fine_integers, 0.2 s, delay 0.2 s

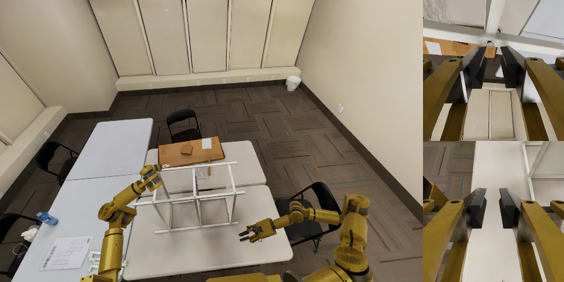R 292 -144 270, 0 71 -70, 100 0 1, 17. L 684 378 535, 62 15 -77, -25 97 0, 18. Camera -43 52 1480, 70 -5 -71, -9 -100 -2
29170,-14356,27023,-17489,-17641,-7453,1733,68437,37793,53487,-3051,24382,1044,1821

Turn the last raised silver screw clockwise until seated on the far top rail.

29172,-14363,27020,-17489,-17644,-7453,1838,68646,37180,53618,-5204,24037,1867,1956
